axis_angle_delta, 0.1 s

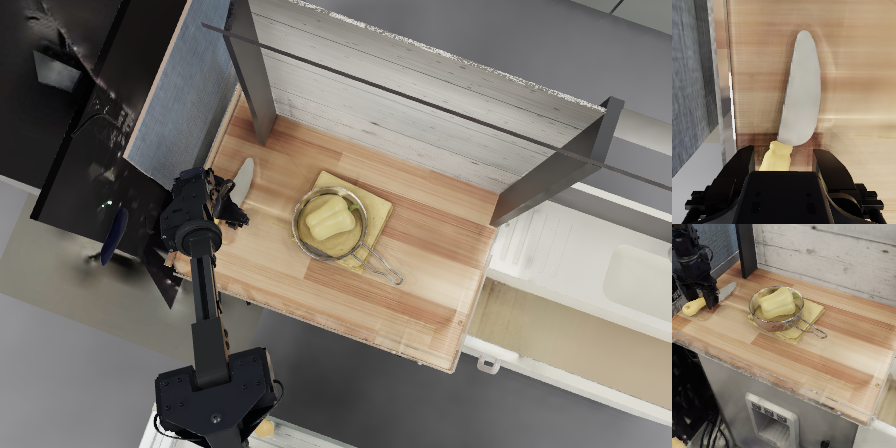R 311 222 21, 0 -1 -100, 1 -100 1, 45. Camera 231 23 1005, 12 4 -99, 35 -94 0

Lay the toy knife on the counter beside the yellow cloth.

position: 0.1 -0.2 -0.4; rotation: 0.25 -0.54 -0.80 0.5; gripper: 4.4
